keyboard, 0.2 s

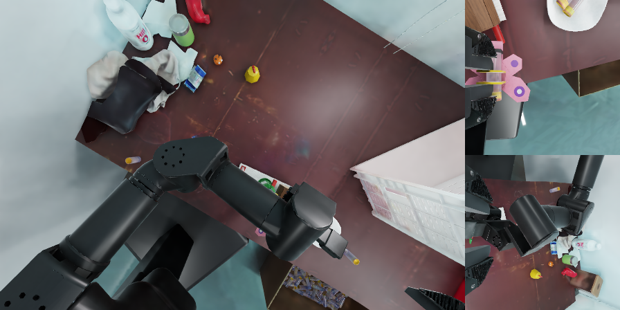R 241 277 -235, -54 70 46, 64 -1 77, 42. L 145 639 -284, -7 80 -60, -64 -49 -59, 18. Camera 778, 0 100 -5, 100 0 0

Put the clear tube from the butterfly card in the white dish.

R> a1 x1 L> d3 r6 q5 j4 x5
